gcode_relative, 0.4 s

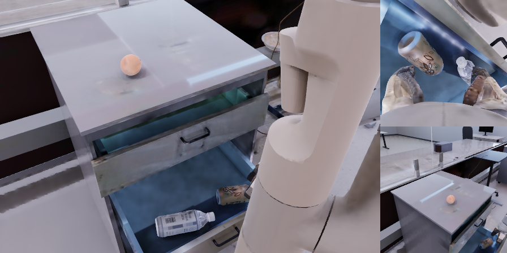R 224 -113 -361, 18 48 -86, -68 70 24, 81. Camera -255 369 511, 65 -35 -68, -48 -88 0

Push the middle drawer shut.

G91 G1 X-62.7 Y-20.8 Z11.6 A9.5 B10.4 C-21.0 S73.2
